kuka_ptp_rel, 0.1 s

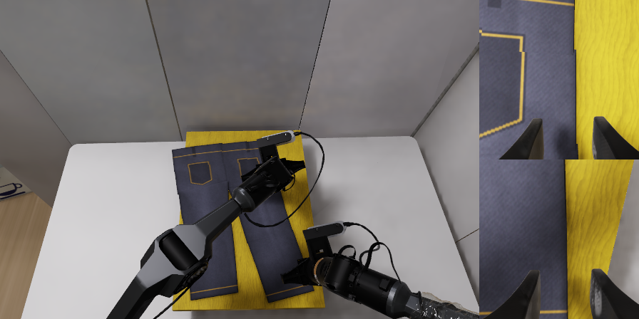R joints 51 74 -37 -20 45 51, 189 -154 137, 32 6 -95, 22 -98 1, 29. L joints -48 143 -134 24 61 -66, 454 -85 135, 54 -9 -84, 14 -97 19, 29. Camera -12 15 941, 53 -1 -85, -2 -100 0

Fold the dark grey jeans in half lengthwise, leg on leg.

R: PTP_REL {A1 0.13, A2 1.04, A3 1.07, A4 -0.81, A5 -2.04, A6 1.18}
R: GRIP(29.6)
L: PTP_REL {A1 0.08, A2 0.94, A3 -0.68, A4 -0.48, A5 -0.45, A6 0.93}
L: GRIP(30.5)
